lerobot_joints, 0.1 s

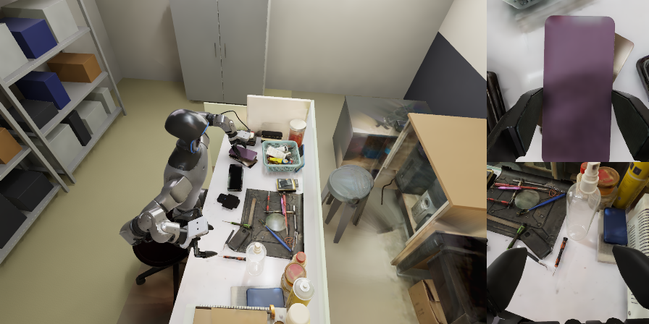R joints 44 -64 -104 -34 73 78 51, 162 -279 215, 75 30 -59, 35 -93 -3, 82. L joints 48 63 54 -31 -56 59 -28, 146 314 50, 46 -11 -88, -25 -97 -1, 64. Camera 331 -650 1002, -13 68 -73, 98 18 0
{"right_j1.pos": 44.4, "right_j2.pos": -63.6, "right_j3.pos": -103.9, "right_j4.pos": -33.5, "right_j5.pos": 73.3, "right_j6.pos": 77.9, "right_j7.pos": 50.8, "right_grip.pos": 100, "left_j1.pos": 48.5, "left_j2.pos": 63.3, "left_j3.pos": 54.5, "left_j4.pos": -31.5, "left_j5.pos": -56.2, "left_j6.pos": 58.5, "left_j7.pos": -28.0, "left_grip.pos": 78}

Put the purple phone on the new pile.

{"right_j1.pos": 44.4, "right_j2.pos": -63.6, "right_j3.pos": -103.9, "right_j4.pos": -33.5, "right_j5.pos": 73.3, "right_j6.pos": 77.9, "right_j7.pos": 50.8, "right_grip.pos": 100, "left_j1.pos": 48.6, "left_j2.pos": 63.4, "left_j3.pos": 54.9, "left_j4.pos": -31.5, "left_j5.pos": -56.2, "left_j6.pos": 58.2, "left_j7.pos": -28.8, "left_grip.pos": 65}
